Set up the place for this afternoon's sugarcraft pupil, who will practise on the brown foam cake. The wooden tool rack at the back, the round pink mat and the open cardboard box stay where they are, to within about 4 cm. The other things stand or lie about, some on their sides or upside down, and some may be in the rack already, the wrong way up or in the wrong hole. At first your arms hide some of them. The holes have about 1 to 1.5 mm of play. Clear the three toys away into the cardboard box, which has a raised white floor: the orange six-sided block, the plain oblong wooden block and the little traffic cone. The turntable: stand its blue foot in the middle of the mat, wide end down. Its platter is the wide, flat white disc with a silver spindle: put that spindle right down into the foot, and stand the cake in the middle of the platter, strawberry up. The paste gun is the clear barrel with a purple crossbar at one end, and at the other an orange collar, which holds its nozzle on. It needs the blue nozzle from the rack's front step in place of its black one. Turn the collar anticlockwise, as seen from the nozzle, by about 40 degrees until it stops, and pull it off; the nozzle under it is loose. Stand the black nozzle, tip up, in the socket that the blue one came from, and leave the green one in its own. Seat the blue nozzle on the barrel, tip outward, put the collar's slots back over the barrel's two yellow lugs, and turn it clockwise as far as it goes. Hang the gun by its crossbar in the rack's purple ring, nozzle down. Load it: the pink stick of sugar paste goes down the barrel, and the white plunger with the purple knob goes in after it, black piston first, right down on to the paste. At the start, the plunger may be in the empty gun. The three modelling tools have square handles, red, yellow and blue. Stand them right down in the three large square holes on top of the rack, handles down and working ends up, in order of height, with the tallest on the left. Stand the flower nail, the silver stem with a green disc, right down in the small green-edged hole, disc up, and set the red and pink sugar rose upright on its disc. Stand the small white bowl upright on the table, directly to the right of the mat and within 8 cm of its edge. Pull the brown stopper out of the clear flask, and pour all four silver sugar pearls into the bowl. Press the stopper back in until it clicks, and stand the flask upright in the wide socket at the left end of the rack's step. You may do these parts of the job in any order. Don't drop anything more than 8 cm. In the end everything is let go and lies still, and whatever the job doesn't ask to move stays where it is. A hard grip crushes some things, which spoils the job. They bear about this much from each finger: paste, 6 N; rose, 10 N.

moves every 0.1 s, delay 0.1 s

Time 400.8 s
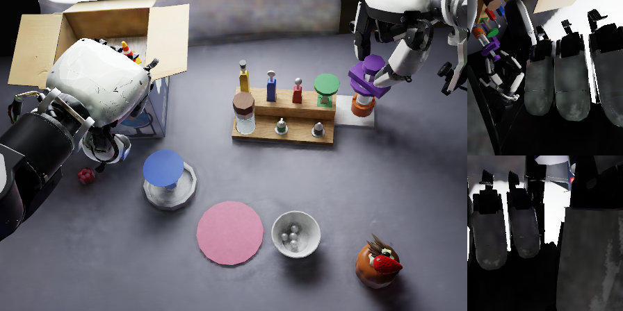C561 R536637361433569472538499408034 L453628333551586501534479592027

R500500500500500500507 L477523488497489494506
R500500499500500500505 L479519491498492499505
L479519494497492497506
L480524493496489492506
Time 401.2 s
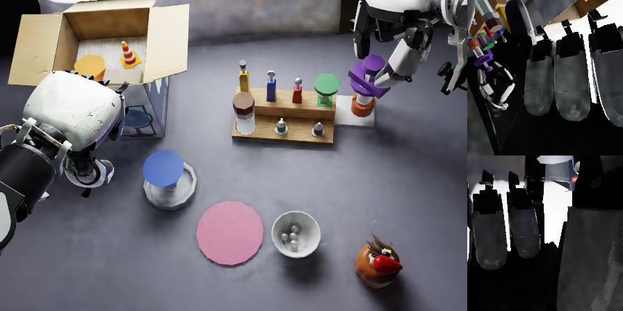C561 R536637361433569472538499407037 L446635329557582505520480596029

L481520495497492497505
R498491499 L479519499498491497506
R496482498 L478523501497488492506
R494482499 L481519500497492497505
